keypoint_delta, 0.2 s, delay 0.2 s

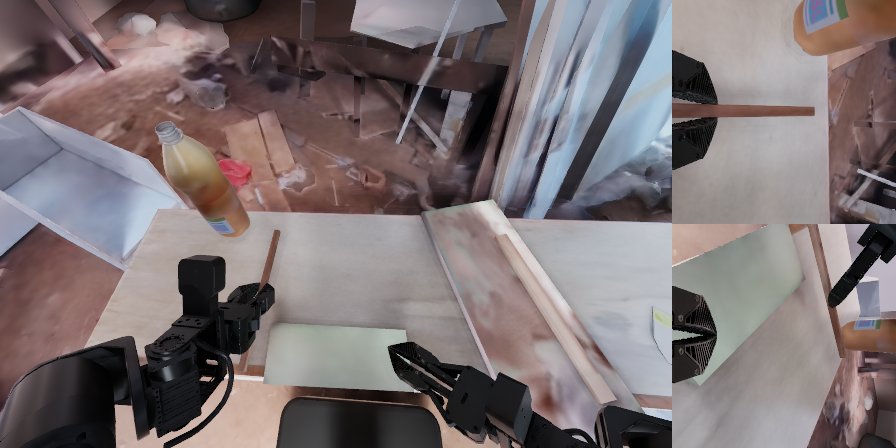R 78 532 64, -69 47 55, 62 0 78, 0. L -182 507 182, 7 72 69, 100 0 -10, 13. Camera 560, -5 83 55, 100 6 0

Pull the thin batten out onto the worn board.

R505507497503506500504505500 L500495503487496505512496502
